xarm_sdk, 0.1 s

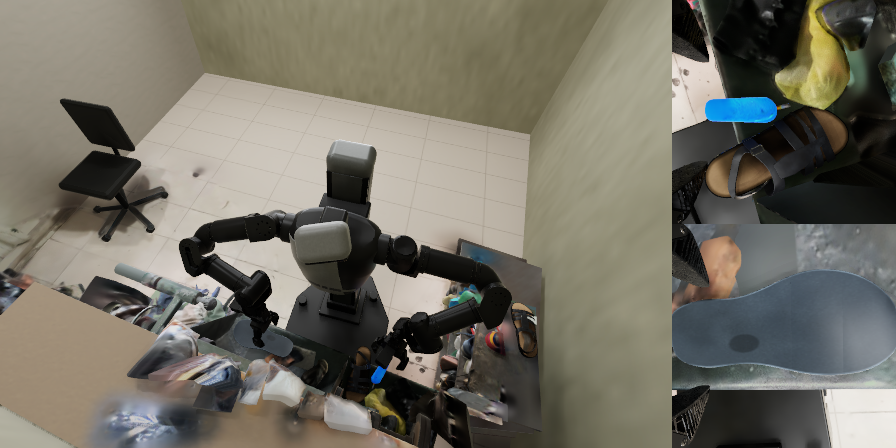R 236 -230 69, 9 13 -99, -98 16 -7, 92. L 218 270 107, 23 -9 -97, -37 -93 0, 92. Camera 607 169 1533, -57 -16 -81, -26 96 0
right.set_servo_cartesian([235.9, -230.0, 68.9, -176.1, 8.1, -99.0])
right.set_gripper_position(848)
left.set_servo_cartesian([217.7, 270.4, 107.1, -179.9, -14.1, -22.0])
left.set_gripper_position(850)

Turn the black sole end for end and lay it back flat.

finish()
